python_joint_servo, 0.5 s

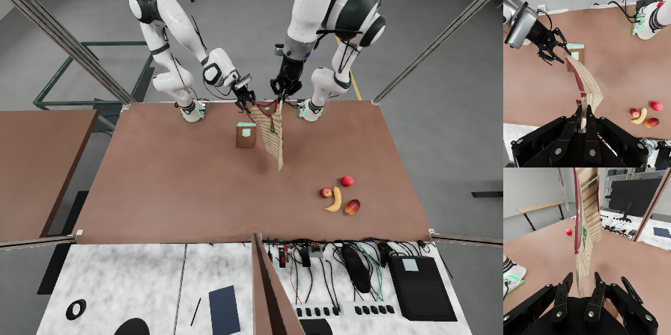R joints 14 -30 50 -151 -29 182 59, 236 0 342, 57 56 -60, 68 -73 -3, 50. L joints -36 -1 -12 -79 1 84 132, 377 124 556, 7 -8 -99, -1 100 -8, 12. Camera 877 -12 1040, -35 1 -94, 1 100 0
right.servo_j([0.248, -0.516, 0.871, -2.640, -0.510, 3.180, 1.024])
right.gripper.move(0.050)
left.servo_j([-0.637, -0.026, -0.204, -1.380, 0.018, 1.472, 2.302])
left.gripper.move(0.012)

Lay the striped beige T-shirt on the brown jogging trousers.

right.servo_j([0.254, -0.517, 0.865, -2.604, -0.542, 3.173, 1.045])
left.gripper.move(0.000)
